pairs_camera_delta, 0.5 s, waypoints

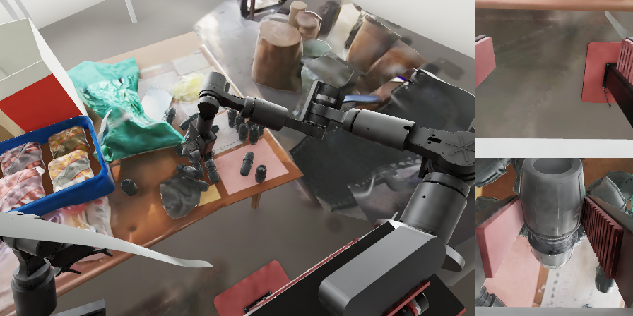R -154 -13 1024, -22 35 91, -61 -77 16, 45. L -438 322 812, 0 53 85, 86 -43 27, 86. Camera 1036, 2 -52 -85

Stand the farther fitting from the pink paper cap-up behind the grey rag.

R: position x=-130 y=+1 z=+3 rotation rx=-16.1 ry=-14.5 rz=+41.2 grip=-15 | L: position x=+0 y=+0 z=+0 rotation rx=+0.0 ry=-0.1 rz=+0.0
